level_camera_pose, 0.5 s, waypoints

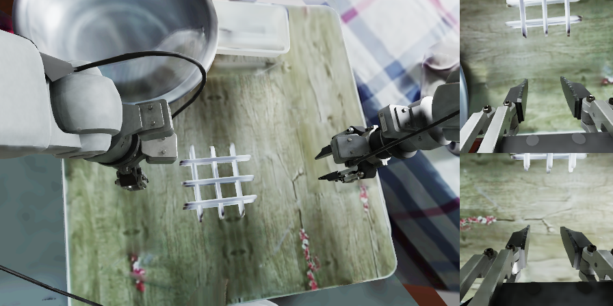R 364 731 209, -26 97 -4, -16 0 99, 40. L 31 732 184, 26 97 4, 15 0 -99, 40. Camera 848, 24 93 29, 97 -25 0
R591683302474597496484500599040 L508683296526597504515500401040

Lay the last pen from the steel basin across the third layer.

R591683302474597496485500599040
